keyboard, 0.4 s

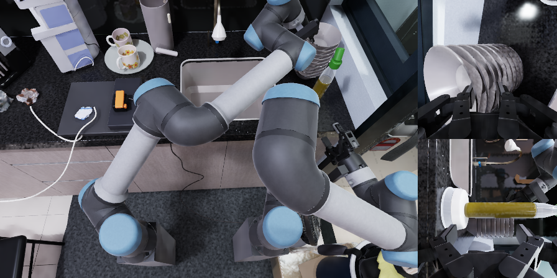R 424 732 424, -31 2 95, -1 -100 2, 85. L 377 649 769, 59 79 18, -75 62 -23, 30. Camera 835, 1 88 48, 100 -1 0

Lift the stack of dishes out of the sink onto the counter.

L> z15
